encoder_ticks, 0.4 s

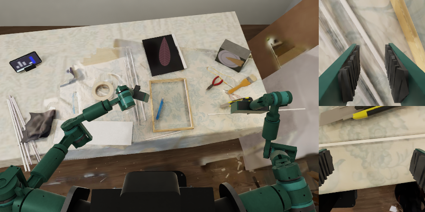R joints -77 62 116 -120 30 129 9, 432 -459 83, 22 0 -97, -4 -100 -1, 80. L joints 28 91 -32 -63 -36 85 -48, 539 87 56, 33 -16 -93, -32 -95 5, 26. Camera 2 -15 1155, 40 -1 -92, -1 -100 1
1170,2749,3367,678,2387,3512,2146,80,2361,3087,1687,1333,1635,3011,1499,26

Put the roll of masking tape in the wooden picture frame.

1175,2751,3362,678,2384,3514,2149,80,2441,2936,1447,1272,1696,3043,1738,25
